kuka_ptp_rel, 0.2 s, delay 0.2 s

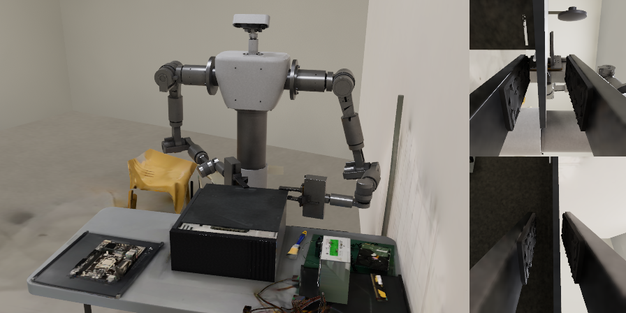R joints 85 -87 -129 -91 19 -4 -110, 326 42 149, 79 61 -1, 1 1 100, 20. L joints -87 -73 99 -97 -106 85 -2, 331 195 155, -9 -100 0, 1 0 100, 28. Camera 2066 426 943, -91 -22 -34, -24 97 0

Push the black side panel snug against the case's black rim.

R: PTP_REL {A1 -2.79, A2 0.37, A3 -0.40, A4 -0.84, A5 -0.79, A6 -1.69, A7 -0.84}
R: GRIP(16.7)
L: GRIP(27.5)
